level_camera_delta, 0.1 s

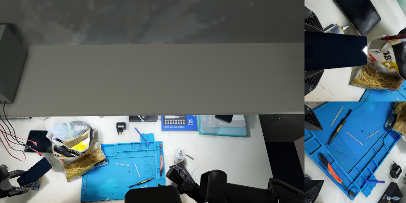R 55 1220 202, -52 76 39, 58 -1 81, 96. L -620 1192 180, 41 82 40, 70 0 -71, 74. Camera 1296, -1 89 45, 100 1 0

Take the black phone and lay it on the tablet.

R519507495499507500501 L487509531499491501483
